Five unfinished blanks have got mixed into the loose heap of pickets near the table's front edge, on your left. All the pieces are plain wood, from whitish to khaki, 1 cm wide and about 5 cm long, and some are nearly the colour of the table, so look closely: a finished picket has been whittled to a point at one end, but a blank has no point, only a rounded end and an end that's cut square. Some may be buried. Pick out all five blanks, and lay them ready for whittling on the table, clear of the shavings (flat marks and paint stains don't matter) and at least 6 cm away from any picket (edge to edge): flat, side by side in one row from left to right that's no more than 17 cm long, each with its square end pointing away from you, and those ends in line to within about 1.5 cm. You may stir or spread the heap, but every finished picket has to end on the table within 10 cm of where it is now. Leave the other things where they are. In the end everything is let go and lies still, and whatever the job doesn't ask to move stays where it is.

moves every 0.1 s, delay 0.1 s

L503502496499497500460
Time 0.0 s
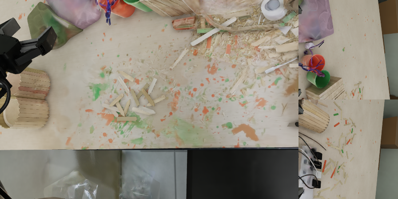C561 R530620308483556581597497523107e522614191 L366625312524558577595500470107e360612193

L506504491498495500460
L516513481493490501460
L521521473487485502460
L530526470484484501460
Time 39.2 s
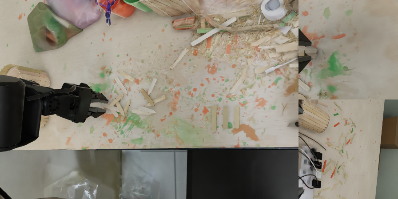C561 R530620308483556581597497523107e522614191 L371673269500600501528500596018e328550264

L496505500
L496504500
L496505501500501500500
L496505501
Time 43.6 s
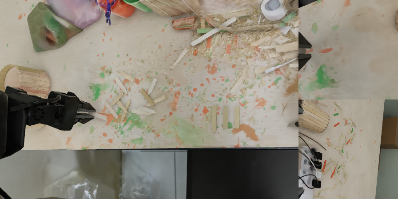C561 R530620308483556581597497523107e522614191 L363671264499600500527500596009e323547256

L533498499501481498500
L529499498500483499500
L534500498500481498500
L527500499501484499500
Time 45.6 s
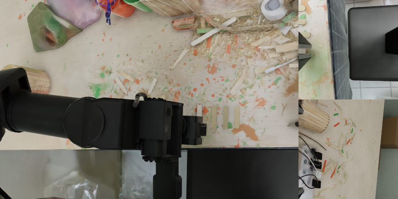C561 R530620308483556581597497523107e522614191 L436675253500600500400500504009e352600259

L501506501
L502504500
L502502500500501500509
L502501500500501500509
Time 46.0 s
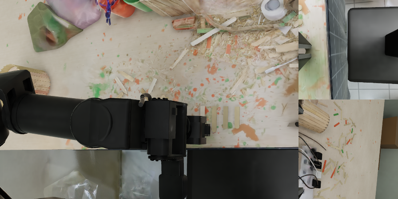C561 R530620308483556581597497523107e522614191 L436678253500600499400500503010e354602258

L501500500500500500507
hold
L501494500
L501489500
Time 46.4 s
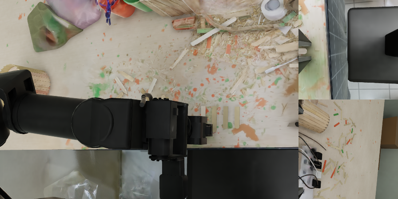C561 R530620308483556581597497523107e522614191 L436678253500600499400500503017e354602258

L501491501
L500496502
L500499502
L501499502
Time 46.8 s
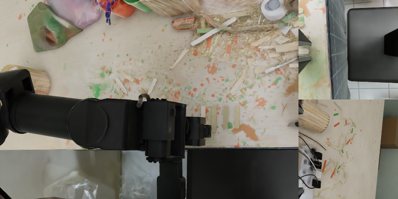C561 R530620308483556581597497523107e522614191 L436675253500600499400500503017e353601258

L501499502
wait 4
L490493502500497500500
L479486503500493500500
L458487507501486500500
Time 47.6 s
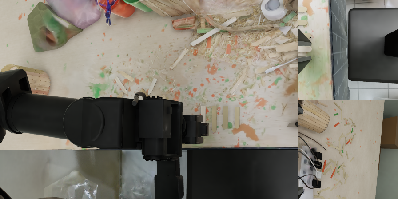C561 R530620308483556581597497523107e522614191 L434673254500600499400500500017e350599257

L444491509500480500500
L435497509500478500500
L435499509500478500500
L433500509500477501500
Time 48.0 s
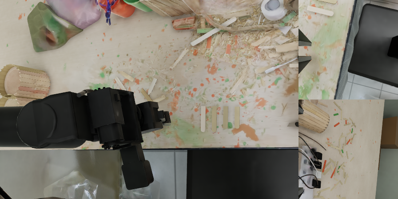C561 R530620308483556581597497523107e522614191 L412671259501600500404501472017e332588247

L433499510500477501500
L434501509500478501500
L435503510500479501500
L450506508500484501500
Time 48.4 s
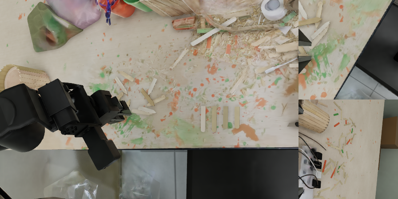C561 R530620308483556581597497523107e522614191 L386671264501600500418501443017e319572236

L465507506500489501500
L484504501500495500500
L493501500
hold
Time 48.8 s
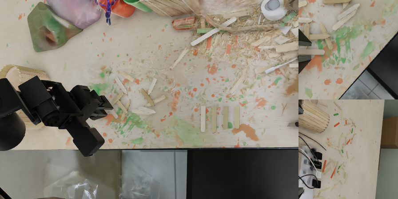C561 R530620308483556581597497523107e522614191 L374673266500600500426500433017e316565232

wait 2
L501502497
L502504496
L503505496
L503505495
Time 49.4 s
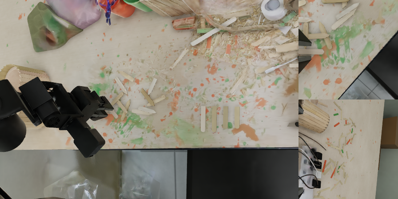C561 R530620308483556581597497523107e522614191 L375674266500600500426500433017e317565232

L502504496
L503505495
L503505495
L503506495
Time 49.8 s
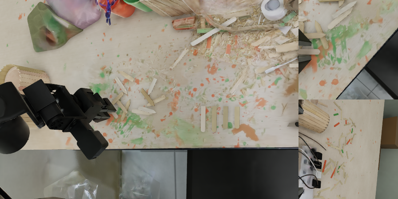C561 R530620308483556581597497523107e522614191 L376675265500600501426501433017e317566232

L503506495
L502505496
L501504497
L500504498
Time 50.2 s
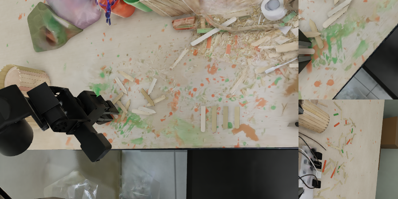C561 R530620308483556581597497523107e522614191 L376677264500600500426500433017e317568232

L501504498
L501503498
L500503498
L500503498
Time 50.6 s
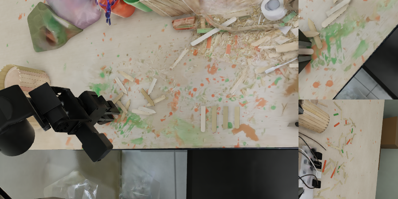C561 R530620308483556581597497523107e522614191 L376678264500600500426500433017e318568233

L500503498
L501503499
L501503499
L501503498
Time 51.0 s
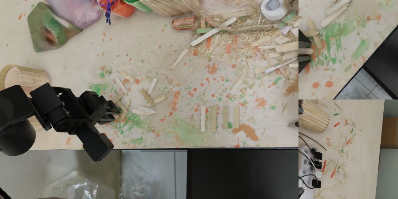C561 R530620308483556581597497523107e522614191 L376678264500600500426500433017e318569233

L500503498
L500503498
L500500500
hold
L500499500
hold
L500500499
L500501499
L500501499500500500489
L500501499500500500489
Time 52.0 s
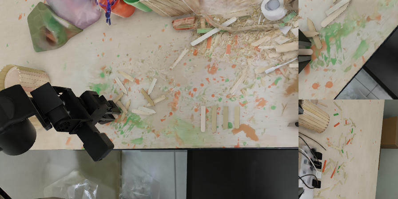C561 R530620308483556581597497523107e522614191 L376679264500600500426500433015e318569233

L500500499500500500494
hold
L500497499
L500494499
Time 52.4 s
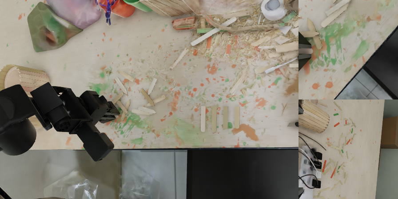C561 R530620308483556581597497523107e522614191 L377678264500600500426501433009e318568233

L500484500
L500476501
L500483503
L500493502
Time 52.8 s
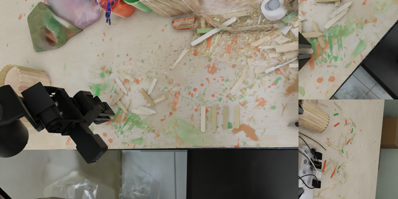C561 R530620308483556581597497523107e522614191 L376672263500600500426500433009e317565231

L500498501
hold
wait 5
L509499499500504500500
L518497498500507500500
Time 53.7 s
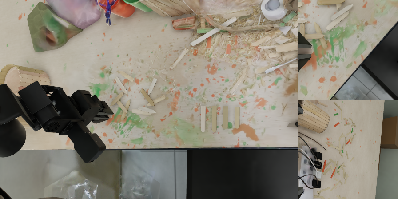C561 R530620308483556581597497523107e522614191 L377671264500600500425500433009e317565232

L538498496500514499500
L551500494499520500500
L559501492499523499500
L559501493500523499500
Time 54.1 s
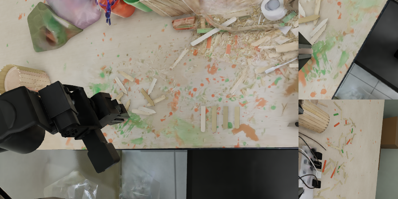C561 R530620308483556581597497523107e522614191 L392670262499600500413499451009e321575238

L557501493500522499500
L558501494500522499500e535540524
L557504494500522499500e539539523
L558507494500522499500
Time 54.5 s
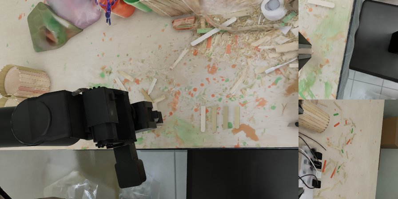C561 R530620308483556581597497523107e522614191 L415671258499600500402499482009e334590248

L542511496501516500500
L528515498501511500500
L512515498500505500500
L505511499
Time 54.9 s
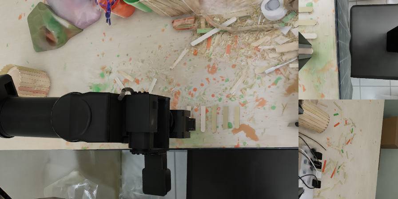C561 R530620308483556581597497523107e522614191 L430675256500600500400500502009e347599255

L500508499
L500506498
L500503498500501500511
L501502498499501500511
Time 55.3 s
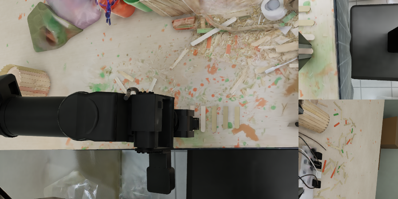C561 R530620308483556581597497523107e522614191 L430677257500600500400500503010e348600255

L501501498499500500508
hold
L501495499
L501490499
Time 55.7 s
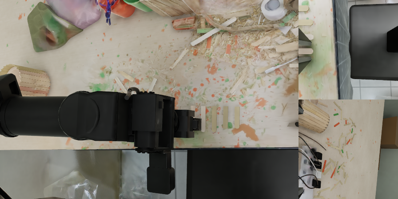C561 R530620308483556581597497523107e522614191 L430677256500600500400500503019e348600255

L500492500
L500497501
hold
hold
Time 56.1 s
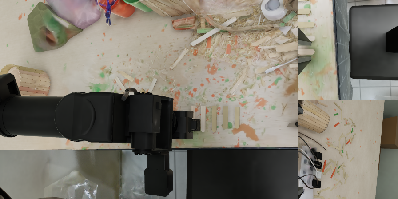C561 R530620308483556581597497523107e522614191 L430675256500600500400500503019e347599255

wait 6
L500486500500500500511
L500471500500500500511
L500462502501500500537
L500459502501500500532
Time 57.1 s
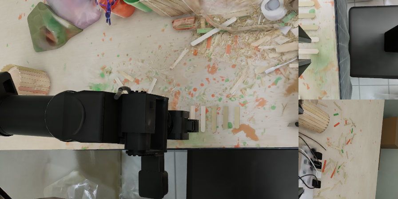C561 R530620308483556581597497523107e522614191 L430668256499600499400499503033e347598256

L501468502501500499521
L501485502501500499506
L499497501
hold
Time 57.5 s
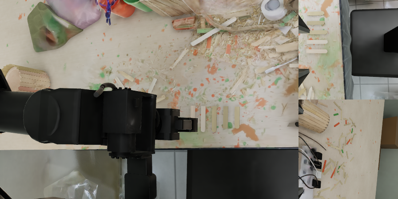C561 R530620308483556581597497523107e522614191 L431658256500600500400500503060e346596257

hold
hold
hold
hold
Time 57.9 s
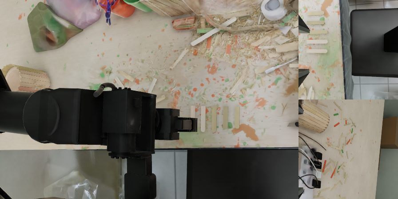C561 R530620308483556581597497523107e522614191 L430658256500600500400500503060e345596257

hold
hold
hold
hold
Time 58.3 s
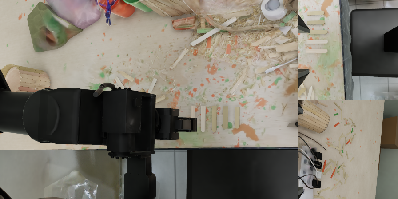C561 R530620308483556581597497523107e522614191 L430658256500600500400500503060e345596257

hold
hold
hold
hold
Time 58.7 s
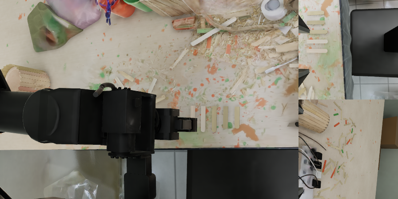C561 R530620308483556581597497523107e522614191 L430658256500600500400500503060e345596257

done
